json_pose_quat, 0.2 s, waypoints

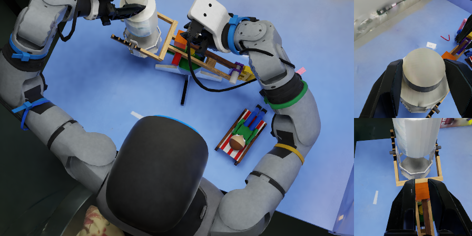R 308 72 278, 8 80 -59, 100 -10 0, 14. L 315 179 328, 62 -60 -50, -69 -72 0, 42. Camera -14 -32 1008, 20 8 -98, 36 -93 0
{"right": {"position": [0.308, 0.072, 0.278], "rotation": [0.306, -0.660, -0.599, -0.335], "gripper": 0.014}, "left": {"position": [0.315, 0.179, 0.328], "rotation": [0.185, 0.804, -0.324, 0.463], "gripper": 0.042}}

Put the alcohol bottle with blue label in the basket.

{"right": {"rotation": [0.305, -0.660, -0.599, -0.335]}, "left": {"position": [0.314, 0.180, 0.326], "rotation": [0.187, 0.804, -0.322, 0.463], "gripper": 0.001}}
